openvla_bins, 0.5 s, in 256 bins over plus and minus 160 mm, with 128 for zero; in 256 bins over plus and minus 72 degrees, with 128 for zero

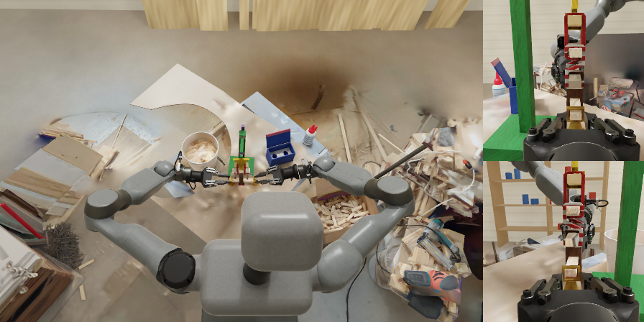R 65 83 1324, -97 20 14, -12 -88 46, 27. L -56 83 1327, 98 10 14, -2 89 -46, 27. Camera 1295, -1 -47 -88

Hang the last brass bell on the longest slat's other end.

123 128 129 127 125 143 0 128 128 128 128 128 128 0
